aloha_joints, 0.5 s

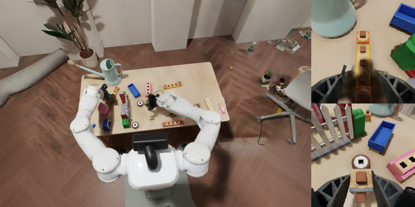R joints -29 -56 5 -82 59 29 10, 513 24 80, 36 61 -71, 86 -51 0, 31. L joints 20 -49 -2 -41 -59 32 -32, 616 331 62, 44 -25 -86, -48 -88 0, 51. Camera -138 -21 1304, 46 -1 -89, -6 -100 -2
[0.355, -0.854, -0.028, -0.723, -1.032, 0.557, -0.566, 0.62, -0.502, -0.978, 0.089, -1.426, 1.028, 0.503, 0.168, 0.38]

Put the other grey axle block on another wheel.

[0.355, -0.854, -0.028, -0.723, -1.032, 0.558, -0.566, 0.63, -0.501, -1.023, 0.086, -1.378, 1.025, 0.500, 0.169, 0.00]
